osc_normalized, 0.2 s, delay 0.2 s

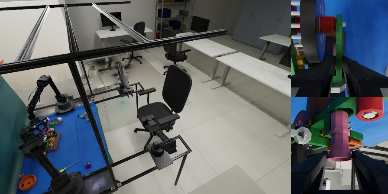R 125 -30 172, -32 64 -70, -88 -48 -4, 29. L 169 73 136, 0 -1 -100, 98 -20 0, 7. Camera -346 1033 1182, -32 -70 -63, -91 42 0

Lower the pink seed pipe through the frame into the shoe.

[0.000, 0.002, 0.041, 0.000, 0.000, 0.000, 1.00, 0.000, 0.000, 0.000, 0.000, 0.000, 0.000, 1.00]
